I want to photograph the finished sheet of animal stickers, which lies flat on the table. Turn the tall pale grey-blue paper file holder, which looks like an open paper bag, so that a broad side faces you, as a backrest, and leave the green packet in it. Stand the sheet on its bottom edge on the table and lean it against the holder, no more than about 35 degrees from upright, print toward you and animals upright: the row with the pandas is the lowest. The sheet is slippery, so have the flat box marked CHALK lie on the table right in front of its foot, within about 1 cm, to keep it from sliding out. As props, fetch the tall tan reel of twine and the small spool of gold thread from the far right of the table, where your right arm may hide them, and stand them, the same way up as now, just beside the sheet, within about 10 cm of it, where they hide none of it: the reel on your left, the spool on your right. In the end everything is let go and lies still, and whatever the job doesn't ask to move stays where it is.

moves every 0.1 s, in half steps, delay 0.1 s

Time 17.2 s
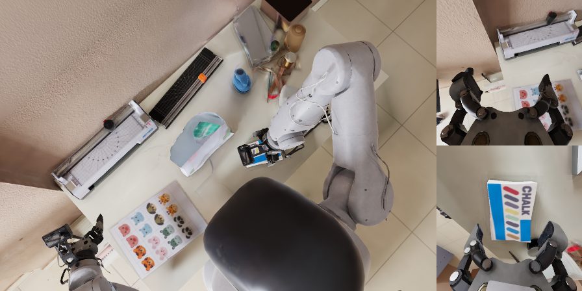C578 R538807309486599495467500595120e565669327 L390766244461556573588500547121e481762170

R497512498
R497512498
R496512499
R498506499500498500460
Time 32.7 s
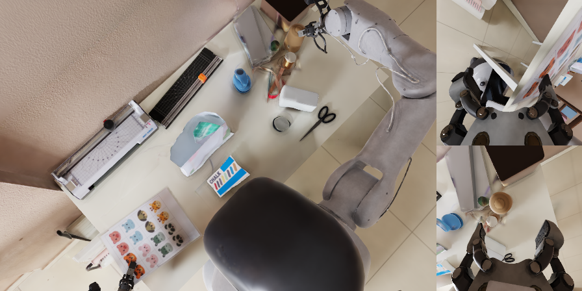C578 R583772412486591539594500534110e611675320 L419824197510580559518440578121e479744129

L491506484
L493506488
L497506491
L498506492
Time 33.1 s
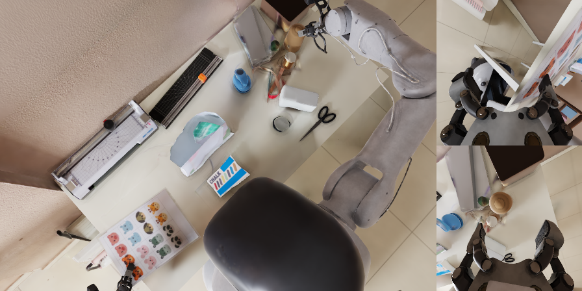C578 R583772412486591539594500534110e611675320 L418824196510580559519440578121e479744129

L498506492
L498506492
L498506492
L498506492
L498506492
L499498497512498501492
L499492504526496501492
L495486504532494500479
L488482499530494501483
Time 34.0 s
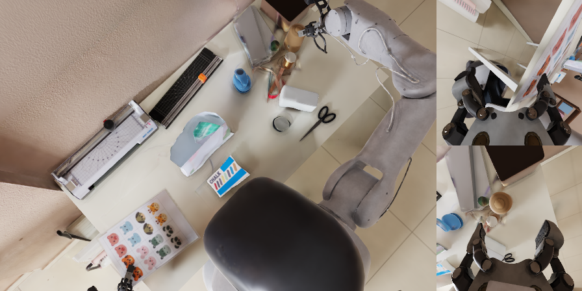C578 R583772412486591539594500534110e611675320 L419823197509570571518429568108e480745130

L487478498530496501469
L488478499530496501478
L491478503532494503465
L494478505533494501475
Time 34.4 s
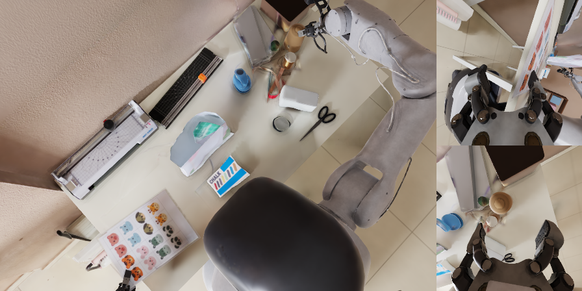C578 R583772412486591539594500534110e611675320 L417818197506552585518416551070e480746132

L497478508532496500464e489500502
L499476509530496501475e484496499
L504478508530498501466
L505478511530496501477
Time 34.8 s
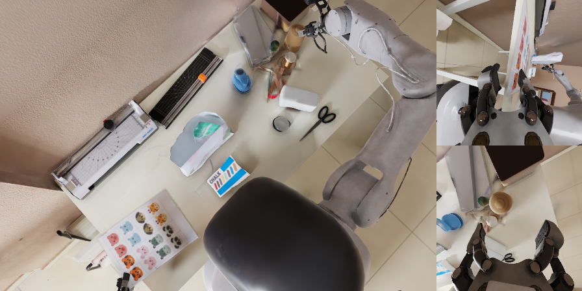C578 R583772412486591539594500534110e611675320 L417813199504531595517406530026e478748134

L500480510530496501474
L500482507532496500485e473506518
L497492505519496501495e478500507
hold
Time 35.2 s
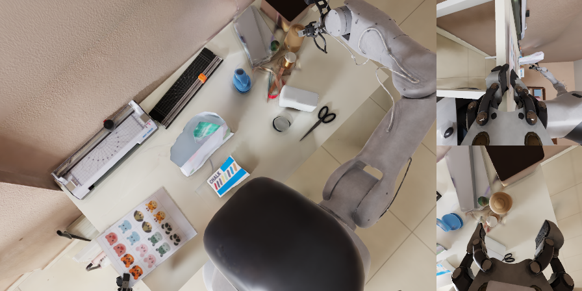C578 R583772412486591539594500534110e611675320 L418810200501512599517402512002e476749137

hold
hold
hold
L498472506501504498499
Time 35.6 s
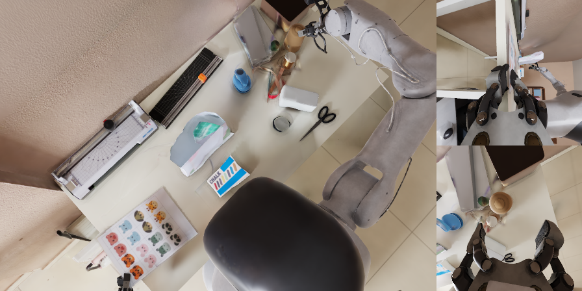C578 R583772412486591539594500534110e611675320 L418810201501512599517402512002e475749136

L498446511503508495499
L494416513505512496499
L494400515506516495499e482452449
L496392517506516495499e469442445
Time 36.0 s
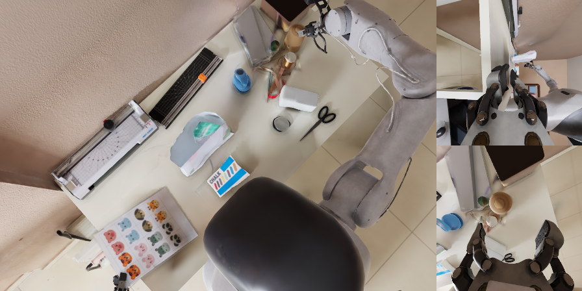C578 R583772412486591539594500534110e611675320 L416794204508507599513401506002e474744131

L503400517503518492499
L505444511502512497499
L501482503
hold
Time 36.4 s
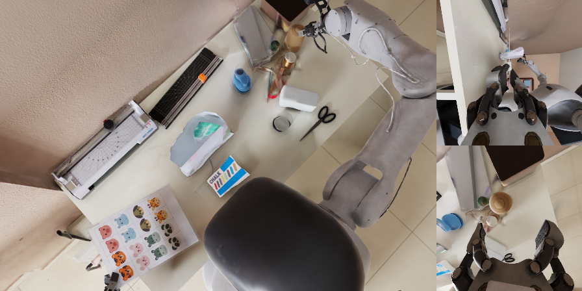C578 R583772412486591539594500534110e611675320 L416782206517506598511401504002e471738125

hold
hold
hold
hold
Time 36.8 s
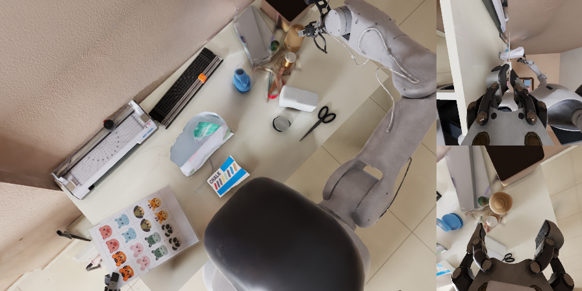C578 R583772412486591539594500534110e611675320 L416782206517506598511401504002e471738125

hold
hold
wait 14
L498482506501506506499
L498464513501512513499
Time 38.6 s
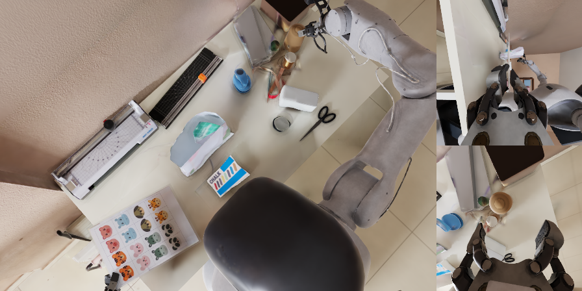C578 R583772412486591539594500534110e611675320 L417781206518506598512401504002e469736125

L498444525503520521499e455464488
L502436533505526525499e442456489
L511438537502530526499
L516440540502528526499
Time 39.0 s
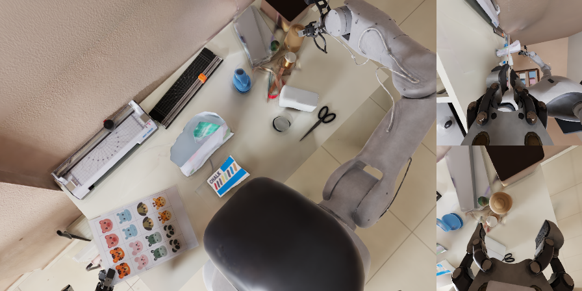C578 R583772412486591539594500534110e611675320 L417768212533507594528404498001e461731124

L518440544504526527499
L521442543505526528499e450458502
L525442546505526528499e447452503
L529450546504526527499
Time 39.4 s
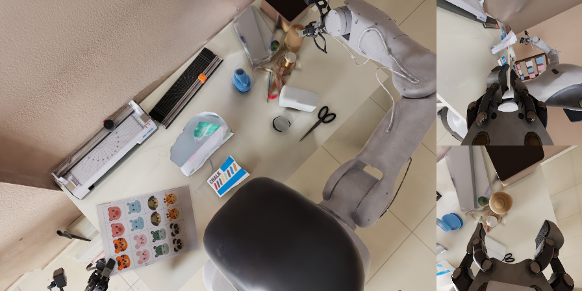C578 R583772412486591539594500534110e611675320 L420756221548512587545412488001e453725125

L531452550505526528499
L532450553505526528499e456472518
L537450556504524529499e455470520
L539456556504524529499
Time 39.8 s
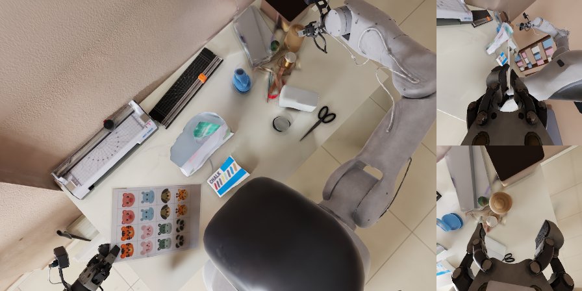C578 R583772412486591539594500534110e611675320 L427746232559520578559423476001e445721129

L539460556506524526499
L538462555505522525499
L530472542504514519499e471488524
L530474542505514518499e473490525
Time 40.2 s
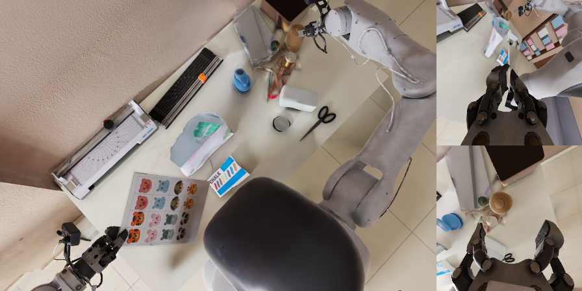C578 R583772412486591539594500534110e611675320 L434739243565528570567435464001e439720135

L536478546503518521499
L536474544504516519499
L536476546505514518499
L540480551504514519499e473500547
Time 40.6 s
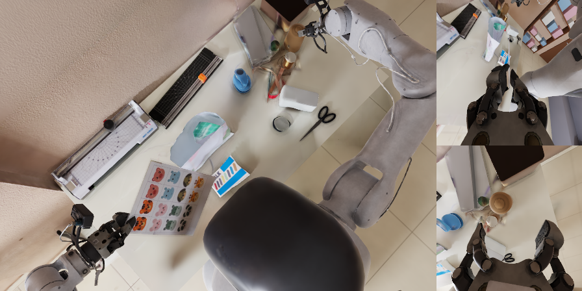C578 R583772412486591539594500534110e611675320 L441735251568537564571445456001e434721142

L541478550504516519499e471492546
L539482549504514519499
L542486555505514521499
L548484557505516521499
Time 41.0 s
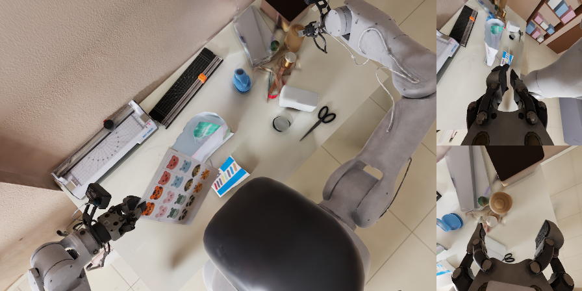C578 R583772412486591539594500534110e611675320 L449732262568545558573457448001e429722153

L548486557505514518499e476492564
L548492557503512517499e477484562
L547500556502512518499
L531496536502510511499
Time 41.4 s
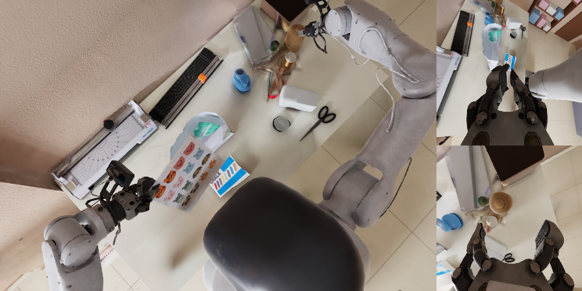C578 R583772412486591539594500534110e611675320 L458730274567552553573468440001e426722166

L530502535502506508499
L535510548501506513499e489486548
L549510555503510514499e490482561
L525506534500506510499
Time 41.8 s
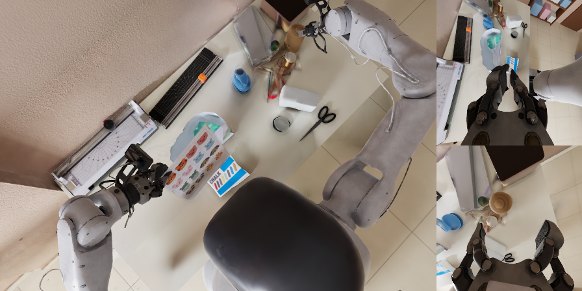C578 R583772412486591539594500534110e611675320 L466731283565557550572475436001e425722176

L526512532501504506499
L530524545502502508499
L541526547500504507499
L528516534499504504499e501490534
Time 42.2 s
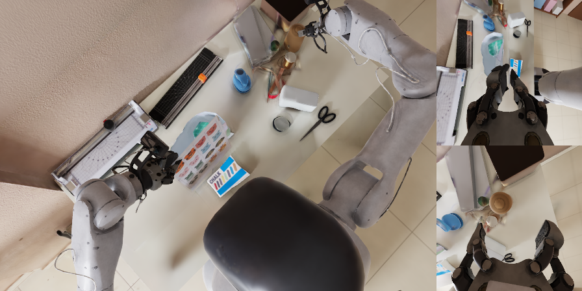C578 R583772412486591539594500534110e611675320 L472735291563560549572479433001e425722184

L511522522498502499499e498490518
L499530516495500497499
L498532513493500496499
L500526510
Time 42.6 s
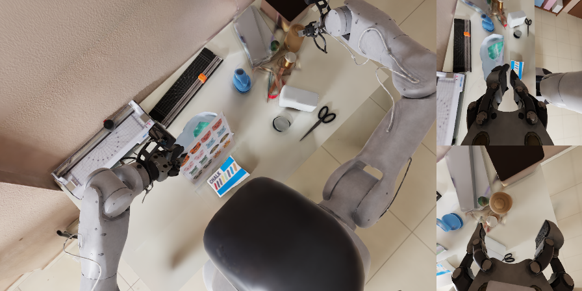C578 R583772412486591539594500534110e611675320 L473739295565560547570477433001e426722189

L502522508497500498499
L501518506495498497499
L500516507
L498516506498500496499
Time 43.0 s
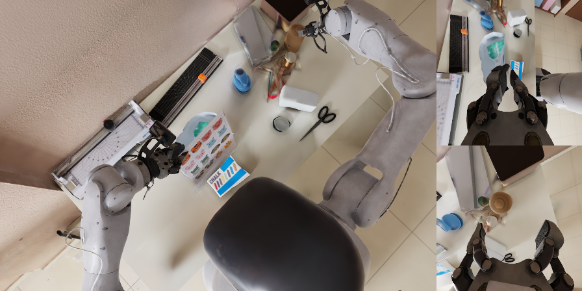C578 R583772412486591539594500534110e611675320 L473743296565560546571474434001e427723191

L501516506e498494503
L499514504497500498499e496492502
L497508501
L497504501
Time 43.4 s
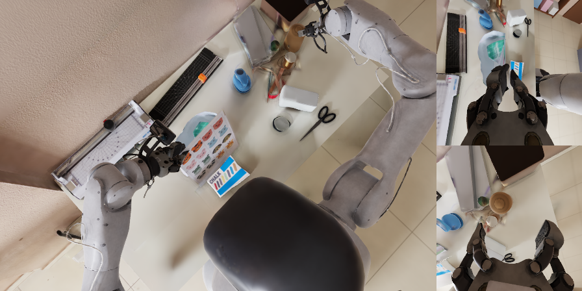C578 R583772412486591539594500534110e611675320 L473745297567559545570472434001e427723191

hold
hold
hold
L500502500500500500517
L499502502500500500517
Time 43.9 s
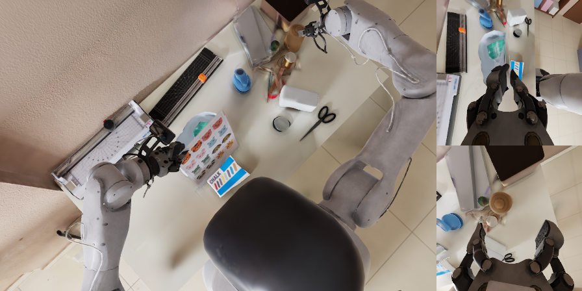C578 R583772412486591539594500534110e611675320 L473745297567559545570472434004e427722192

L498502503500500500540
L497500505500500500532
L489494505500500500540
L482488505500500500532
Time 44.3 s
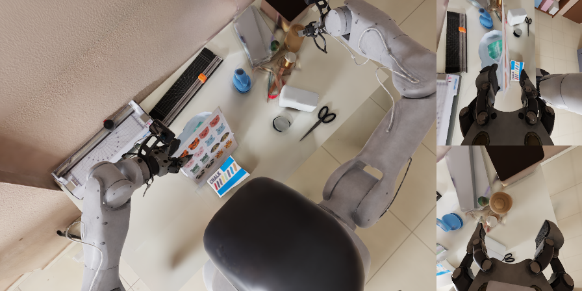C578 R583772412486591539594500534110e611675320 L472745297567560545569472434054e426722191

L452464485500498500525
L425442464502498501511
L420448458503494502505
L436466459502490501500
